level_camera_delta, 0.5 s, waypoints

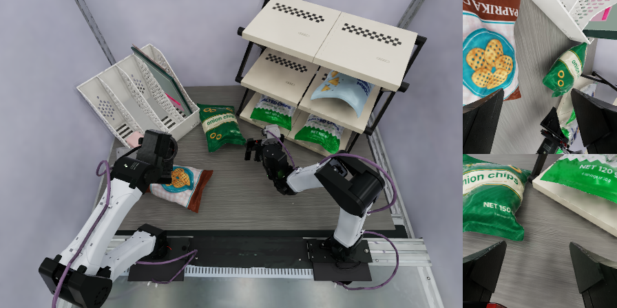R 81 825 510, -24 23 94, 97 13 21, 86. L -221 707 385, -21 76 62, 12 -61 79, 86. Camera 914, -2 87 49, 100 2 0

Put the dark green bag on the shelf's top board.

R479503478479503553501
